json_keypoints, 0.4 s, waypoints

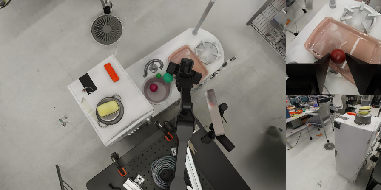R 453 -421 -310, 33 -41 -85, -82 -56 -5, 41. Camera 280 -25 1146, 12 -8 -99, -56 -83 0
{"arm": {"points": [413.6, -370.7, -208.8, 478.3, -403.4, -309.1, 428.2, -437.7, -311.9]}}

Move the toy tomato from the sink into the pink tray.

{"arm": {"points": [412.9, -371.6, -211.7, 482.1, -402.3, -311.1, 424.6, -441.6, -314.5]}}
